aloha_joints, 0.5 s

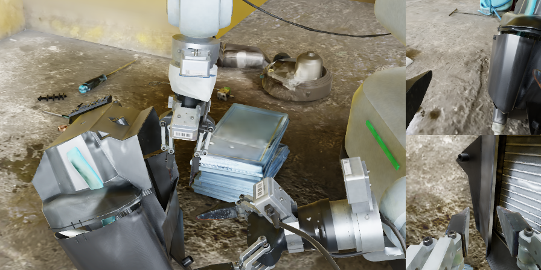R joints 30 86 -107 90 90 -34 4, 404 50 190, 11 14 -98, 99 -10 10, 31. L joints 99 -69 -28 -101 -18 -13 2, 396 249 225, 95 -15 -27, -15 -99 4, 101. Camera 426 757 708, -7 -85 -52, -100 7 2
[1.732, -1.210, -0.487, -1.755, -0.319, -0.219, 0.040, 1.00, 0.515, 1.496, -1.872, 1.573, 1.569, -0.594, 0.075, 0.31]

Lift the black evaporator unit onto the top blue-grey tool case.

[1.732, -1.210, -0.487, -1.755, -0.319, -0.219, 0.040, 1.00, 0.377, 1.580, -1.926, 1.309, 1.503, -0.542, -0.093, 0.30]
